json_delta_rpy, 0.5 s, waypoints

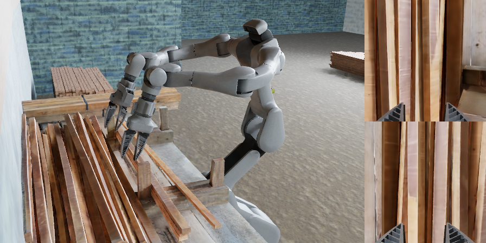R 553 -88 253, 41 0 -91, 91 2 41, 44. L 553 265 254, 34 0 -94, -94 0 -34, 44. Base. Camera 862 1640 908, -34 -88 -34, -93 36 0

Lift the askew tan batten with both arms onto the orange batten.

{"right": {"position": {"x": 0.1, "y": 0.1, "z": -0.1}, "rotation": {"roll": 0.0, "pitch": 0.1, "yaw": 0.2}}, "left": {"position": {"x": -0.6, "y": -0.9, "z": -0.9}, "rotation": {"roll": -0.3, "pitch": 0.1, "yaw": 0.2}, "grip": 0.38}, "base": {"forward": 25.0, "left": -1.8, "turn_left": 0.0}}
